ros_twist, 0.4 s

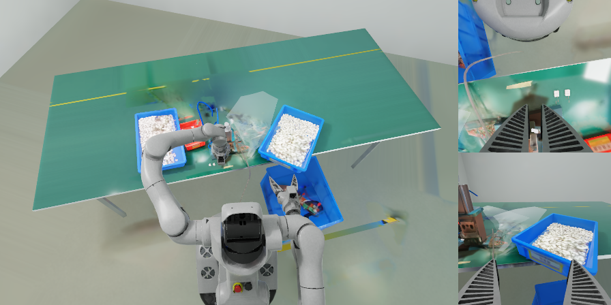R 332 -256 172, 92 1 -38, 2 -100 2, 119. L 512 63 87, 15 -1 -99, 0 100 -2, 20. Camera -187 48 1417, 48 -2 -87, -5 -100 -1

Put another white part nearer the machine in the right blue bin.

right_twist: {linear: {x: 0.000, y: 0.000, z: 0.000}, angular: {x: 0.00, y: 0.00, z: 0.00}}
right_gripper: {position: 0.119}
left_twist: {linear: {x: 0.006, y: 0.094, z: -0.117}, angular: {x: 0.03, y: 0.16, z: 0.20}}
left_gripper: {position: 0.021}
